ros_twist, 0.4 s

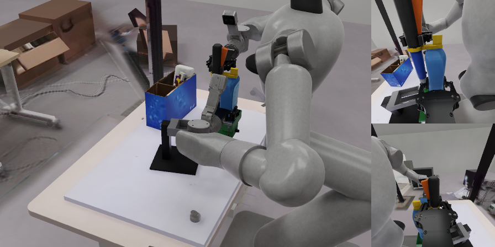R 239 26 389, -3 100 0, 100 3 -1, 29. L 191 53 269, 3 -98 -17, -100 -3 0, 47. Camera -165 1132 935, 35 -76 -54, -91 -42 0

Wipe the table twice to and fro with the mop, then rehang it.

right_twist: {linear: {x: 0.006, y: -0.021, z: 0.011}, angular: {x: 0.00, y: 0.00, z: 0.00}}
right_gripper: {position: 0.000}
left_twist: {linear: {x: 0.007, y: -0.021, z: 0.011}, angular: {x: 0.00, y: 0.00, z: 0.00}}
left_gripper: {position: 0.002}
